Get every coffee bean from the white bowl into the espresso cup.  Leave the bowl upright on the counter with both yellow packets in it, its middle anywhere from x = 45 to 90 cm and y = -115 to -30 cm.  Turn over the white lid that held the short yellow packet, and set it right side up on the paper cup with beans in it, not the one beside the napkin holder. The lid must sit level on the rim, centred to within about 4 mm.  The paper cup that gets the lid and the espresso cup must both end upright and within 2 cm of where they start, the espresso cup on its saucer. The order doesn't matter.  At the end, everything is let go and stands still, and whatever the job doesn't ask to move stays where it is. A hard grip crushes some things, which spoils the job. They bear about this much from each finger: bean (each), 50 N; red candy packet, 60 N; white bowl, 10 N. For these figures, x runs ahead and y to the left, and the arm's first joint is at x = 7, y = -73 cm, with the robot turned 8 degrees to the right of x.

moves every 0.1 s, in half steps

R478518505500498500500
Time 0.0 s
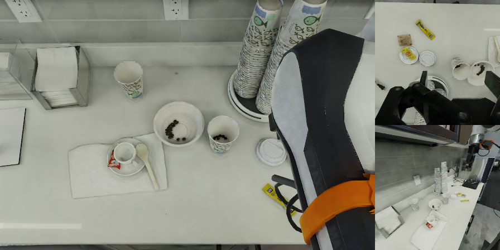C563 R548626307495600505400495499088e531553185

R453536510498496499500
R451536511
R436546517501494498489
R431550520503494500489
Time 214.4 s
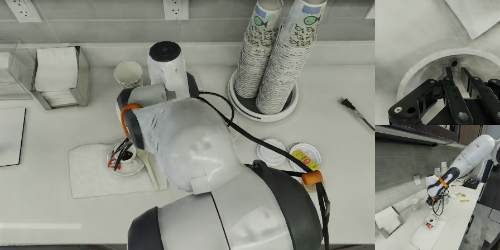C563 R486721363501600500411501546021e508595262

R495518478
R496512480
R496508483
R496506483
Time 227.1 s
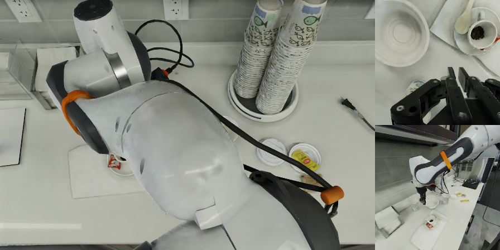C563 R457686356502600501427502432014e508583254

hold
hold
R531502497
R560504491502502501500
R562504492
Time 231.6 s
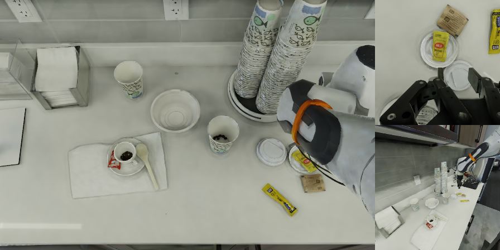C563 R578694331502600498421501438045e544566237

R535546524507498504500
R522542529507496504500
R514538533507496504500
R510536535507496504500
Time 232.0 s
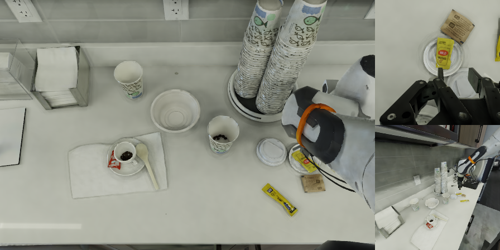C563 R581699330502600498421500438045e545568239

R507534535507498504500
R508534533509498502500
R510532535509498502500
R510532535509498502500
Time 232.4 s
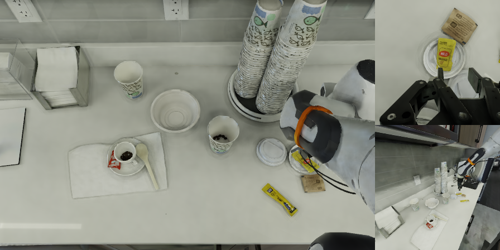C563 R582702330502600498421500438045e546569241

R510530532507498504500
R508524531507498504500
R508518531507498504500
R507512532507498504500
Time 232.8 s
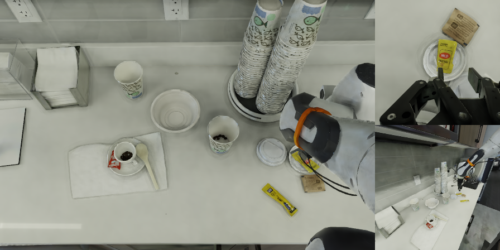C563 R582704330502600498421500438045e546570242

R506510534507498504500
R506510534509496502500
R507510529506498502500
R506510524
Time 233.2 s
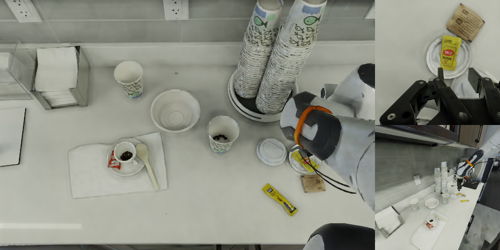C563 R582705332501600501422501438045e547571243

R503506515
R499502510
R496500505
R497498500
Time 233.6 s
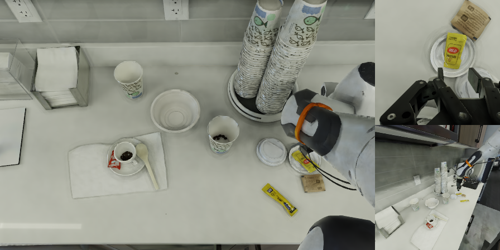C563 R583706335501600501422501438045e547572244

R497496497
R498496496
R498496496
R498496496
R498496496
R498496496
R498496496
R498496496
R498496496
R498496496
R498496496
R498498496
R498498496
R500498494
R498500493
R498500493
R500524487498506499500
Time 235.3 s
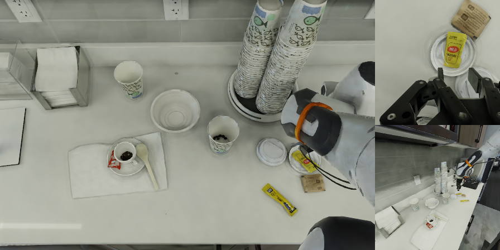C563 R583705335501600501422501438045e547572244

R501546483498510499500
R502544486498510499500
R506554492501512498500
R510560501503512497500
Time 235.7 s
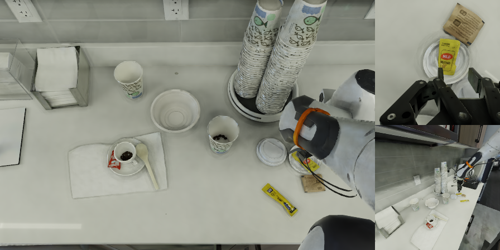C563 R582710331500600499420499441045e548573245

R512562505505512497500
R510558506505510497500
R511552509505508497500
R511544512503506497500
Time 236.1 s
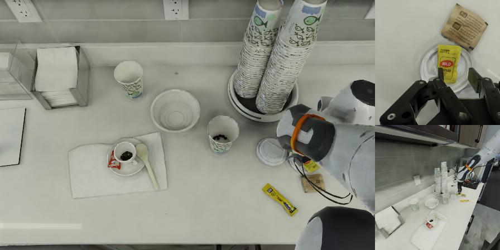C563 R582716329500600499418499443045e549575247

R510540513503504497500
R510532516505504497500
R511532518505502497500
R511534518505502497500
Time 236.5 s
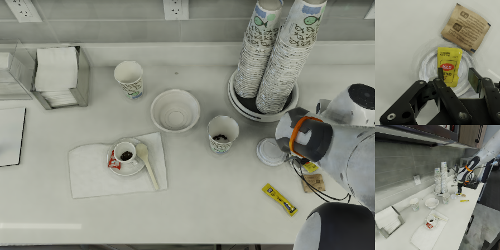C563 R582718329500600499417499444045e549576248

R510536516
R509534518
R509530518
R509524518
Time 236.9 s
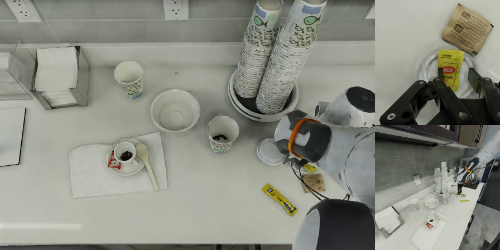C563 R582720329500600499417500444045e549577249

R507520519
R507520519
R507520516
R505520512
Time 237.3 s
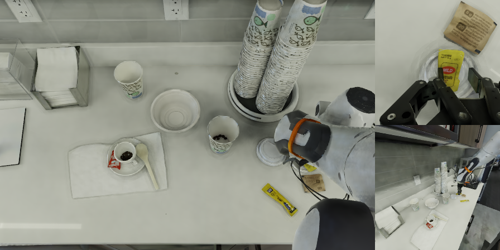C563 R583720330501600501417501444045e549577249

R504520511
R504518511
R504518508
R504518508
R504518508
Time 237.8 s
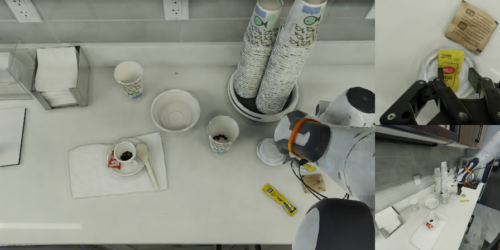C563 R583720330501600501417501444045e549577249

R504518508500500500460
R502518507500500500460
R503520505498500499460
R503522503498500499468
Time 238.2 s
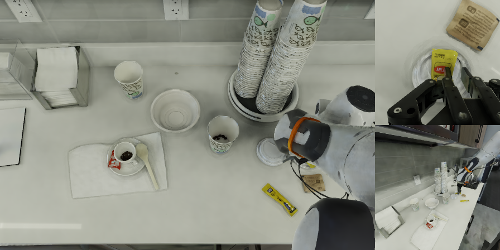C563 R583720331501600502417502444019e549577249

R503522500498500499477
R504522498498500499486
R504522498498502499495
R504522498
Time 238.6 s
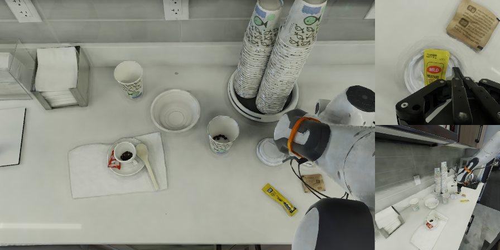C563 R583720331501600502417502444000e549577250

R504522498
R504522498
R504522498
R504522498
R504522498
R504522498
R504522498
R504522498
R504522498
R504522498
R504522498
R504522498
R504522498
R504522498
R504522498498500499540
R504522498498500499540
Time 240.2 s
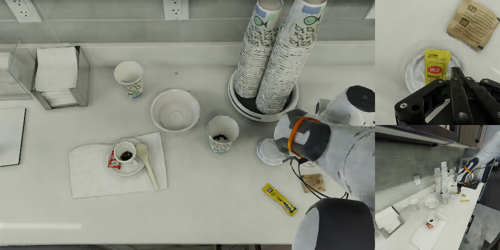C563 R583720332501600502417502445007e549577250

R504522498497500500540
R501522496497500500535
R500522494497500500527
R498526490494500500519
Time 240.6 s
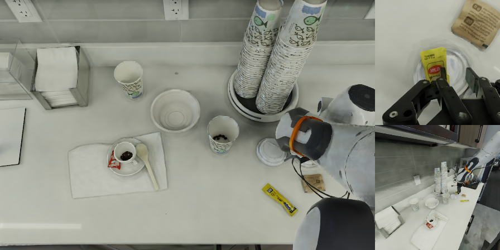C563 R584720333501600503417503445042e550577250

R493528486494500500509
R495522490
R495518490
R495518490
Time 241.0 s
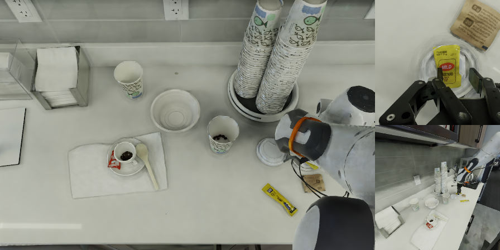C563 R584721332501600503417502445047e550578250

R495518490
R495518490
R495518490
R495518490
R495518490
R495506490497500500471
R495494490497500500471
R495482490496500499493
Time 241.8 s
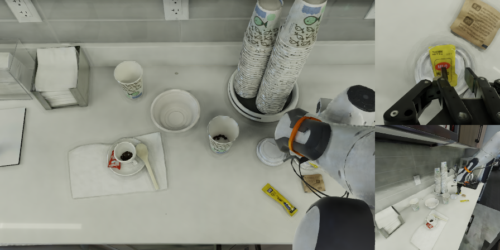C563 R584720333501600503417503445030e550578250

R496474489
R496450489494500500521
R496424489494500500513
R494404498496500499510
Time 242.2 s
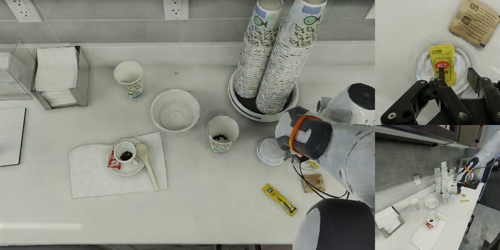C563 R583718333501600503417502445044e549577249

R492392504
R493412499
R496436492
R500460487494500498500
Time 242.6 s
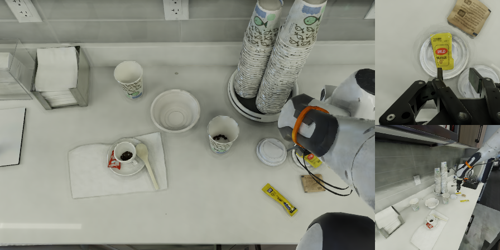C563 R582709335500600504417502445047e548573245

R504472483494500498500
R504476483494500498500
R506476484494500498500
R505476488
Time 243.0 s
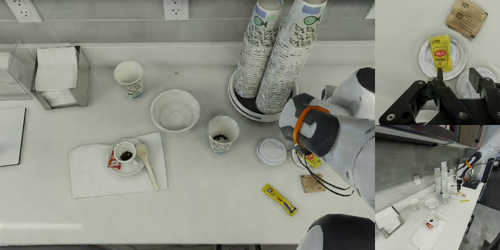C563 R582708334500600502416501445047e547572245

R502478491
R500484497
R498494499
hold
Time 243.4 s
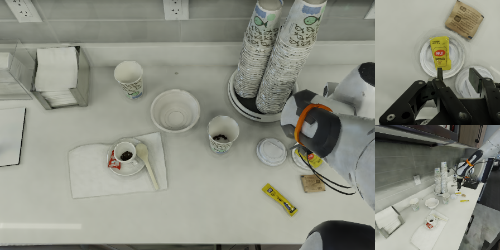C563 R582704333501600501417501445047e547571243

R500506497
R500508497
R500508497
R501506498
R502504501
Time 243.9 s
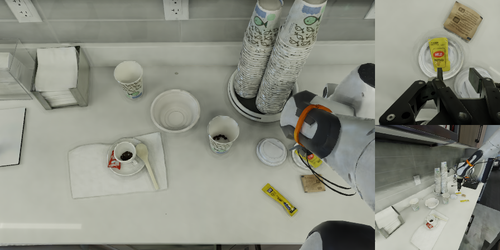C563 R582705333501600500417501445047e547571243

R502504504
R502502504
R502502504
R502502504
R502502504
R502502504
R502502504
R502502504
R502502504
R511526509501490498500
R518548513501480498500
R517546511500480500500
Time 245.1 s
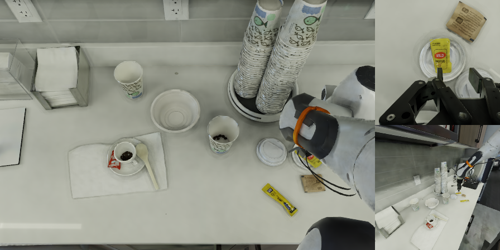C563 R583708333502600501419502442047e547572245

R521554513502478501500
R521550518502478501500
R519546521502478501500
R514538520502480501500
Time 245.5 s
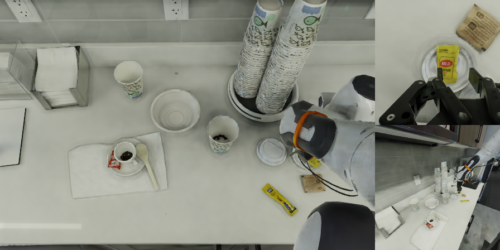C563 R586715333502600500424502435047e549576248

R507532519502486504500
R504526517502490504500
R503522515503492503500
R503516515503494503500
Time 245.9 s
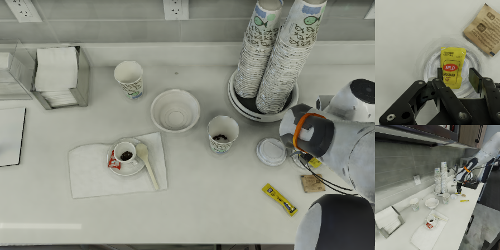C563 R587720333502600500426502433047e551579251

R501516514503494503500
R500516513502496504500
R500518513
R500516513
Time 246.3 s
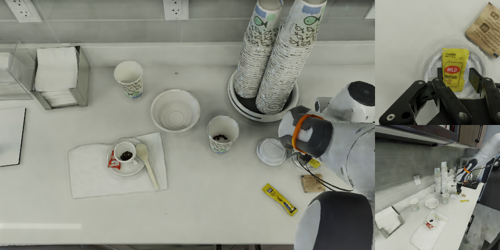C563 R587722333502600500426501433047e551580252

R500512513
R500506513
R498504512
R498502512
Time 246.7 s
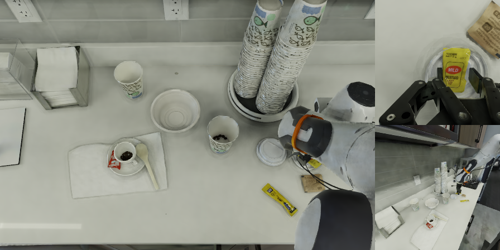C563 R587723334502600500427501432047e552581252

R499502510
R499502507
R499502504
hold
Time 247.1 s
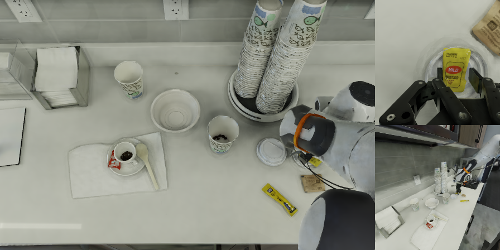C563 R587723335501600501427502431047e553581252

R496502499
R496502499
R496502499
R497502497
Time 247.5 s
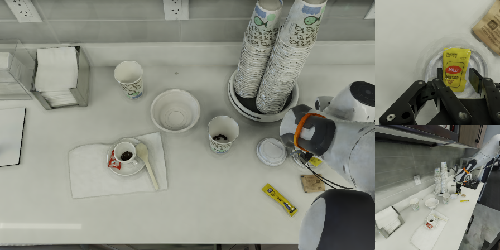C563 R587723335501600501427501431047e553581252

R497502497
R497502497
R497502497
R497502497
R497502497
R497502497
R497502497
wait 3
R497502497498498499460
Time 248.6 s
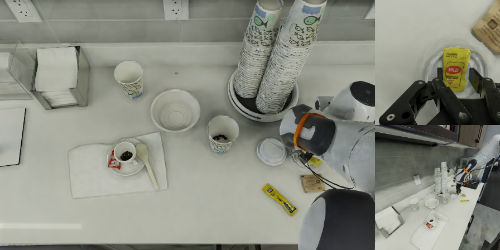C563 R587723335500600502427501431045e553581252

R497502497498500499460
R498502496498500499460
R500504494498500499466
R501504493498500499468
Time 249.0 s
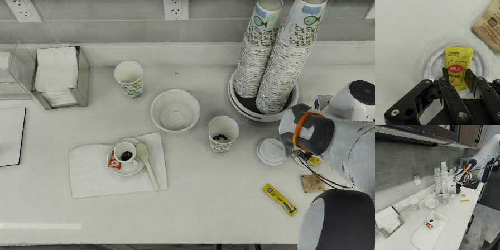C563 R587722336501600502428502431031e552581252

R500500500500500500468
R500500500500500500468
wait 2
R500474500
R500450500
R496402502
R494358500
R492318501
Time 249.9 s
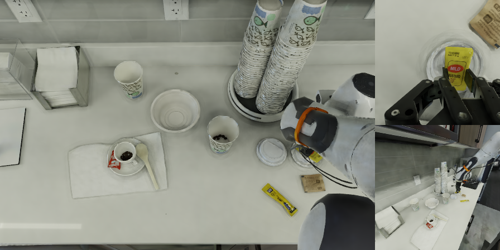C563 R586715337500600502428501431031e551578250

R494346495
R493342489
R468360494498506499490
R443366502497508497490
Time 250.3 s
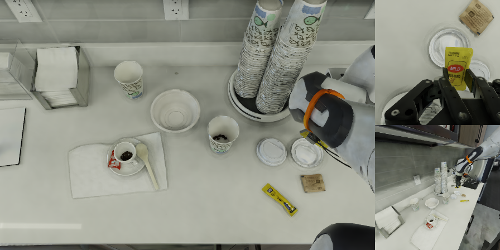C563 R583695339499600502428501430031e547570242

R422396512498512496490
R409428517498512496490
R412458517498512496490
R441474508497512495490
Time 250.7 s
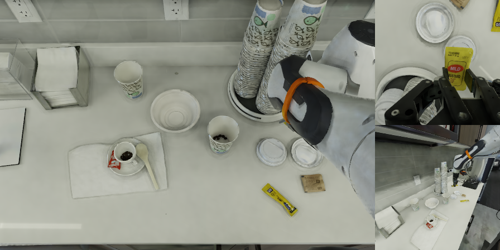C563 R568687344498600503427500432031e542567239

R447480507497512495490
R448480511498512493490
R438480518498512493490
R450480515498512493490
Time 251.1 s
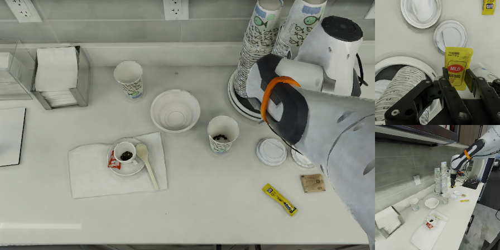C563 R556687346497600503424499434031e539567240

R446480520498512493490
R447480526498512490490
R440482530498512490490
R454482526498510490490
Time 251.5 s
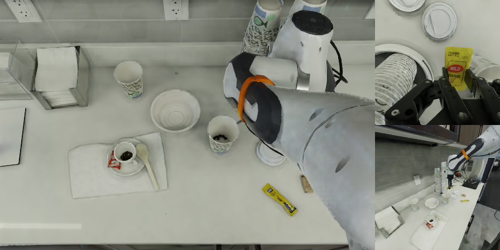C563 R545686349497600503422500437031e536568241

R450484528498510493490
R448484530498512493490
R442484532498512493490
R454482526499512492490
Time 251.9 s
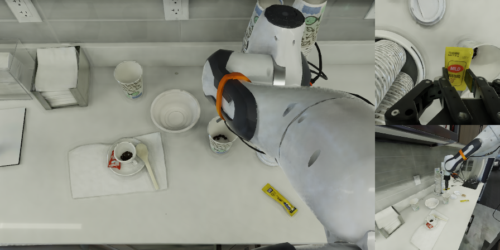C563 R533686353497600502421499439031e534569244

R450482528498512490490
R447482531498512490490
R438482536498512490490
R454482532499510492490
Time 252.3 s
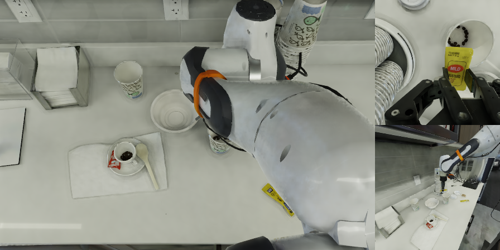C563 R522686357497600502419499441031e530571247

R450484534499512492490
R449484535499512492490
R441484539499512492490
R456484533499512492490
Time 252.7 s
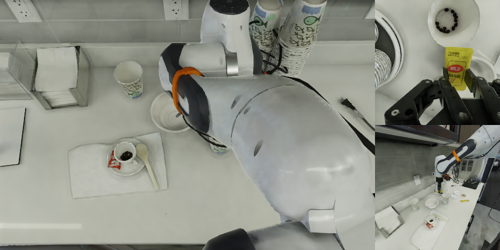C563 R510686360497600502417498444031e527574250

R452484535499512492490
R449484538501512490490
R441482542501512490490
R453482536501512490490
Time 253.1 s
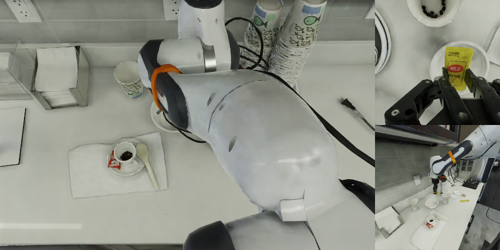C563 R499686364497600501416498446031e523578253

R450492537501512490490
R451502539501512490490
R445510543501512490490
R463506537501512490490
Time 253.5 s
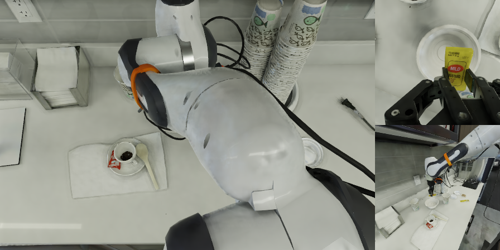C563 R488689368497600501414498448031e519583257

R481528531501510490490
R499548526502508491490
R509566523502508491490
R513554524504508493490
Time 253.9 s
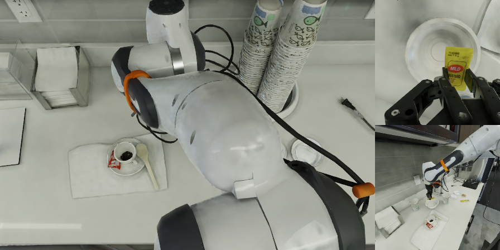C563 R484698368498600499414497449031e517589261

R514558527506508492490
R514560527506506492490
R515560526508506491490
R515540526508506491490
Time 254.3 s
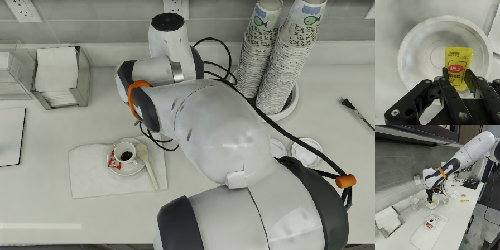C563 R484709368498600498413497450031e516594264

R516532524508506491490
R518524526509506492490
R519520524509506492490
R519518524509506492490
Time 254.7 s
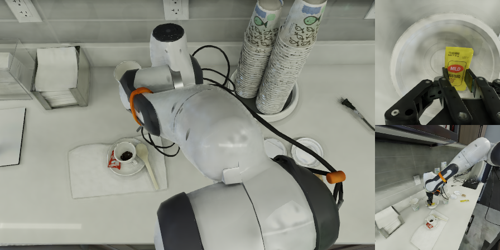C563 R484716368498600498413497450031e515598266

R520514522508506491490
R522508524508504491490
R522504524508504491490
R520496525509504492490
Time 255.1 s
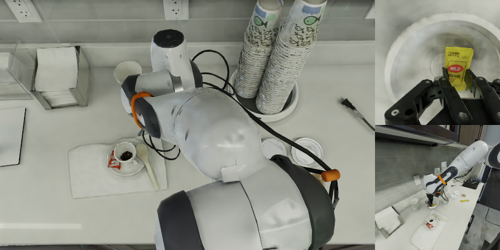C563 R484720368498600498413497450031e515600267

R520496525509506492490
R520498525506506492490
R522500524506504492490
R522496524506504492490
